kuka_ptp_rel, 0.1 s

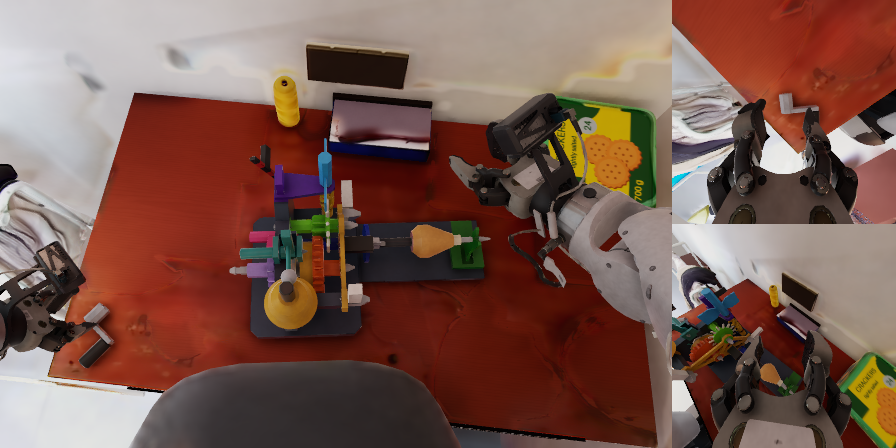R joints 87 -79 -103 -120 44 -31 -32, 491 -198 291, 73 58 -36, 62 -78 0, 58. L joints -86 -47 121 -120 5 -22 3, 329 381 61, 34 -30 -89, -74 -67 -5, 48. Camera 167 -24 852, 37 0 -93, 0 -100 0

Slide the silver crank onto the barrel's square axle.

R: GRIP(58.7)
L: PTP_REL {A1 0.01, A2 -0.15, A3 0.14, A4 -0.11, A5 -0.83, A6 0.10, A7 -0.17}
L: GRIP(48.3)
